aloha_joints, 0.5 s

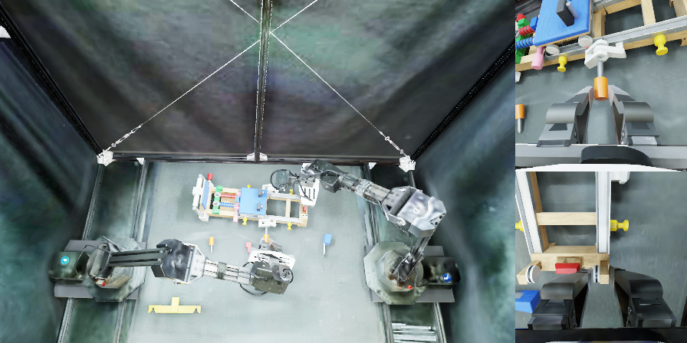R joints -42 13 15 2 60 -37, 258 -175 74, 0 1 -100, 100 -9 0, 17. L joints -6 50 -27 44 89 86, 98 -34 52, 72 18 -67, -8 -94 -34, 16. Camera -215 28 1236, 44 -2 -90, 1 -100 3
[-0.111, 0.868, -0.465, 0.765, 1.557, 1.505, 0.26, -0.739, 0.233, 0.260, 0.027, 1.051, -0.644, 0.28]

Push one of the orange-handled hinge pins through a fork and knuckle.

[-0.094, 0.864, -0.465, 0.770, 1.547, 1.516, 0.00, -0.739, 0.233, 0.260, 0.027, 1.051, -0.644, 0.02]
